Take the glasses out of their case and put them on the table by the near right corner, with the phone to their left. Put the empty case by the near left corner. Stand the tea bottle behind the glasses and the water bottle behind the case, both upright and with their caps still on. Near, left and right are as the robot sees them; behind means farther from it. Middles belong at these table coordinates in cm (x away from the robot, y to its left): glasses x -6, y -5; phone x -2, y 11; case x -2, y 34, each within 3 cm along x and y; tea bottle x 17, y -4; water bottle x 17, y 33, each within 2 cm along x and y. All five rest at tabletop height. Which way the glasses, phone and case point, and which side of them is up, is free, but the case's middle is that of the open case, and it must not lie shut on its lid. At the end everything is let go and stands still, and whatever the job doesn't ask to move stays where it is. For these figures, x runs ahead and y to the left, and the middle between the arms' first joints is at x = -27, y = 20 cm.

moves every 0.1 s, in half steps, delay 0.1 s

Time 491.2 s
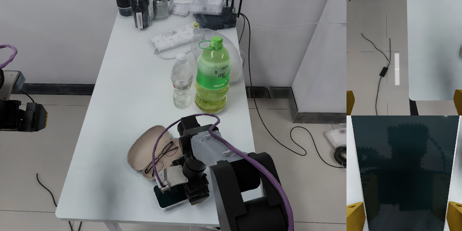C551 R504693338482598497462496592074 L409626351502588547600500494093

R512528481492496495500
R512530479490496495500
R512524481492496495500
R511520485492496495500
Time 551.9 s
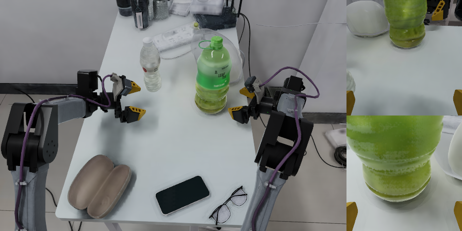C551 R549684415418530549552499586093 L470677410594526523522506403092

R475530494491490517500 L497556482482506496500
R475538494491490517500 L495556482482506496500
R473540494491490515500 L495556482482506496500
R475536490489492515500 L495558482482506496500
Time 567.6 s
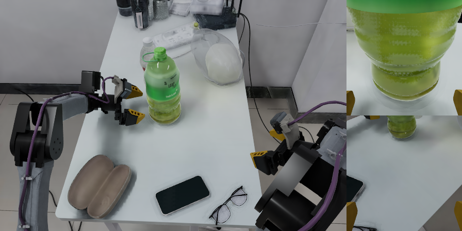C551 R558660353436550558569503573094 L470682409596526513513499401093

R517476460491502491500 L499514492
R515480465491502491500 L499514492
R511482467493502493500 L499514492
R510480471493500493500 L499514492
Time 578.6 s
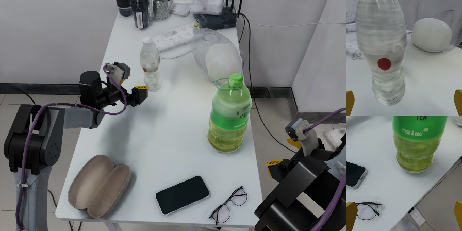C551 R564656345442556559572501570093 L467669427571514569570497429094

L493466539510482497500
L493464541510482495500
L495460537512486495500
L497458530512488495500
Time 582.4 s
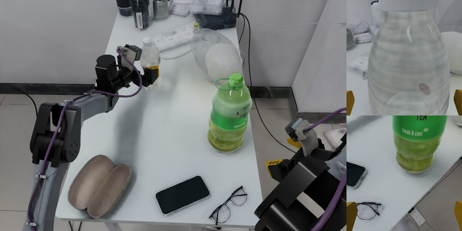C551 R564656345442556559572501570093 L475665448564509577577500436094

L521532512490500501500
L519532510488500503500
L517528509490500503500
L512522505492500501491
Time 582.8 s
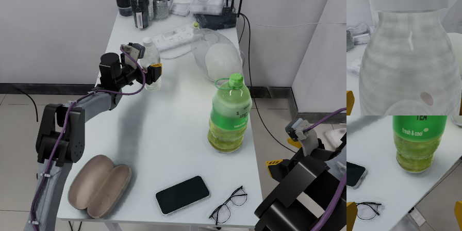C551 R564656345442556559572501570093 L477665450564509576577500436094

L508518501496500500491
L508520499494500500482
L508522499494500500482
L506520500494500500482
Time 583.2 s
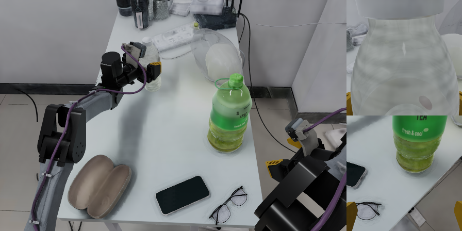C551 R564656345442556559572501570093 L477665450564509576577500436077

L504520500494500500482
L504520500494500500491
L504520500494500500491
L504520500494500500491
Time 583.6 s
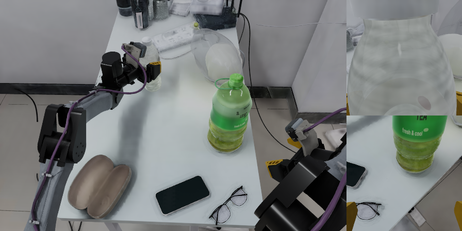C551 R564656345442556559572501570093 L478665450564509576577500436074

L504520500
L504520500
L504520500
L504520500
L504518500
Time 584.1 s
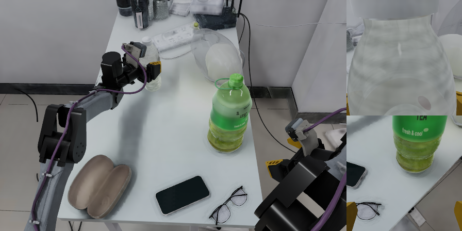C551 R564656345442556559572501570093 L478665450564509576577500436074

L504518498
L504518498
L504518498
L504518498
L504518498
L504518498
L504518498
L488478473502506502490
L473438446512510503490
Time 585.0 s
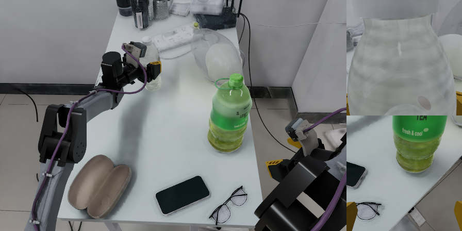C551 R564656345442556559572501570093 L478665451564508577577500436074

L461426423512510503490
L461416413510512501490
L462410431514510499490
L456412431518508497490
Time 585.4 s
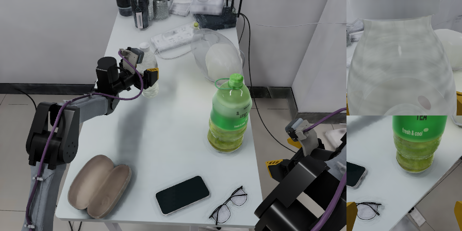C551 R564656345442556559572501570093 L475665439566513574575499434074

L451414422520508496490
L454414426520508496490
L453414424522508496490
L453416420524508496490
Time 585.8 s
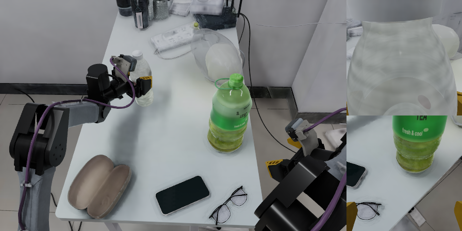C551 R564656345442556559572501570093 L470665430567514573574498433074

L458416425524508496490
L455418421524508496490
L453420418524508496490
L457420423524506498490
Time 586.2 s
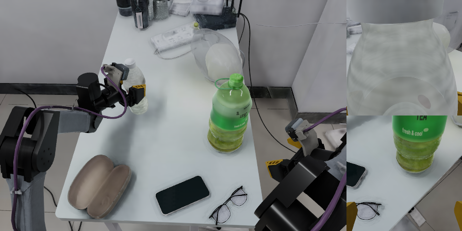C551 R564656345442556559572501570093 L465665419568514572573498432074

L455422421524508498490
L455426417524508498490
L459426423524508498490
L459426419524508498490
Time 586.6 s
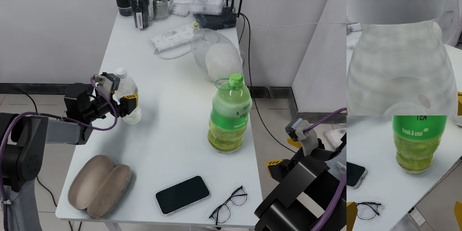C551 R564656345442556559572501570093 L459665408568514572573498431074

L459428415526508498490
L463428421526508498490
L461442421526508498490
L463454421526508498490
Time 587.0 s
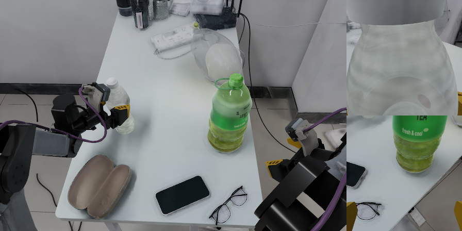C551 R564656345442556559572501570093 L455665399569514571572497431074

L468458428526508498490
L473480438518508499490
L477498446512506501490
L478512448506506501490
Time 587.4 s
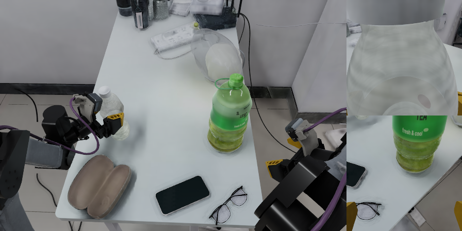C551 R564656345442556559572501570093 L451665391570508571571501429074

L478524452
L482526471494502502490
L487528487488498503490
L490530497486496503490
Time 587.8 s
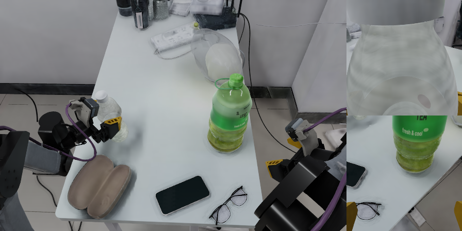C551 R564656345442556559572501570093 L450665388571506570570503429074

L490532499486496503490
L490530497486496503490
L490530497486496503490
L492530501486496503520
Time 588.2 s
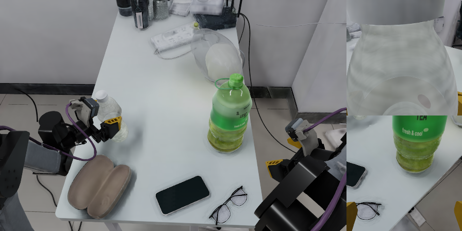C551 R564656345442556559572501570093 L450665389571506570570503429074

L495530506486496503520
L494526504488496503514
L495498506
L499480506508500503500
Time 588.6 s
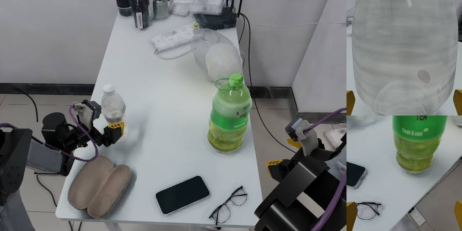C551 R564656345442556559572501570093 L449672389569514571572496430092

L499474506510500503500
L498476502510500503500
L500472500510500499500
L500468500510502497500
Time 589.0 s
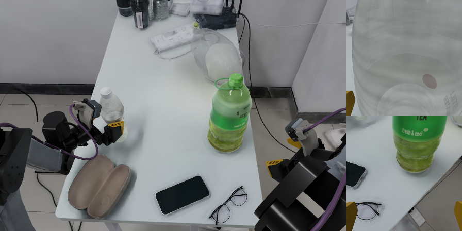C551 R564656345442556559572501570093 L449672390569514571572496431092

L500468500510502497500
L500468500510502499500
L498470500512500499500
L498470500512500499500
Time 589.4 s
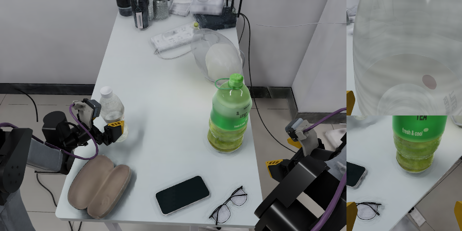C551 R564656345442556559572501570093 L449672390569514571572495431092

L498470498512500499500
L500468498512502501500
L500468498512502501500
L500468498512502501500
L500468498512502501500
L500468498512502501500
L498468498512502501500
L498468500512500501500
L498470500512500501500
L484464473512500501500
L468458449512500501500
L467458445512502501500
L455460438512502501500
